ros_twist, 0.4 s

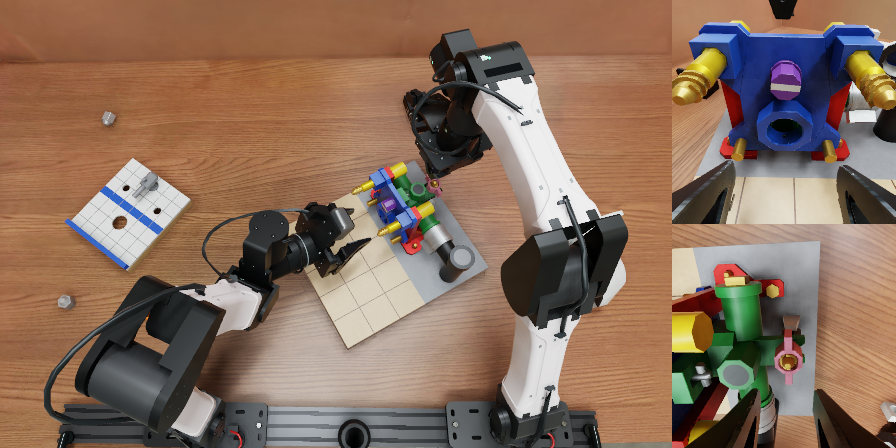R 395 -141 174, -2 5 -100, 45 -89 -5, 33. L 313 -2 115, 46 -85 -27, -88 -48 0, 58. Camera 25 33 888, 36 0 -93, 0 -100 0

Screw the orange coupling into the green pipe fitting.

right_twist: {linear: {x: -0.022, y: -0.064, z: 0.109}, angular: {x: -0.02, y: -0.25, z: -0.30}}
right_gripper: {position: 0.034}
left_twist: {linear: {x: -0.022, y: 0.046, z: 0.046}, angular: {x: 0.20, y: 0.21, z: 0.09}}
left_gripper: {position: 0.059}
